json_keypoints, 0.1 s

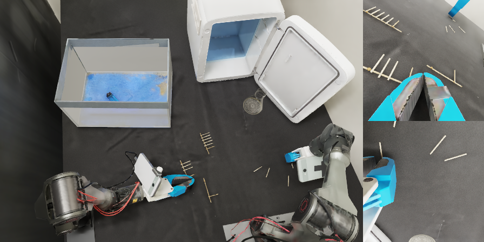R 261 -449 24, -2 1 -100, -24 97 1, 12. L 149 -66 20, 34 -82 -46, -70 -55 46, 0. Camera 20 -30 968, 36 1 -93, 7 -100 1
{"right": {"points": [263.9, -449.9, 143.6, 265.4, -464.5, 23.4, 257.5, -433.3, 23.8]}, "left": {"points": [108.7, 32.2, 74.9, 142.2, -71.8, 24.3, 156.3, -60.9, 15.1]}}

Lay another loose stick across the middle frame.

{"right": {"points": [266.1, -449.0, 138.2, 270.4, -463.4, 18.0, 262.3, -431.3, 18.5]}, "left": {"points": [108.7, 32.2, 74.8, 142.3, -71.8, 24.4, 156.3, -60.9, 15.2]}}
